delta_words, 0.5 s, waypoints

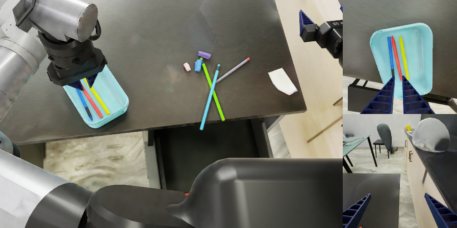R 400 667 538, -18 30 94, 98 2 18, 103. L -156 775 377, 0 100 3, 90 -2 43, 16. Camera 1160, 6 93 37, 100 -6 0

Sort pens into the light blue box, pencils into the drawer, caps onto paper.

L right 179 up 1 near 7 tipaway 6 cw 25 close 1
